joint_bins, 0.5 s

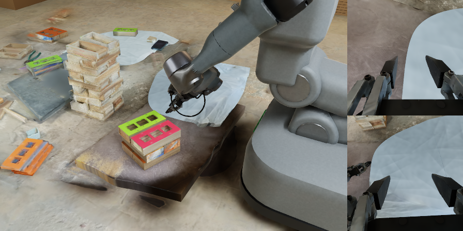R joints -98 -14 11 126 103 9 21, 360 -320 297, 58 15 -80, 6 -99 -14, 70. L joints 19 -82 73 -72 -103 -23 -58, 478 -75 91, 66 -5 -75, 15 -97 19, 46. Camera -144 1025 927, 39 -72 -57, -88 -47 0

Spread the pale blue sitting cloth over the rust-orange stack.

128 128 128 128 128 128 128 176 138 126 121 143 134 133 140 110
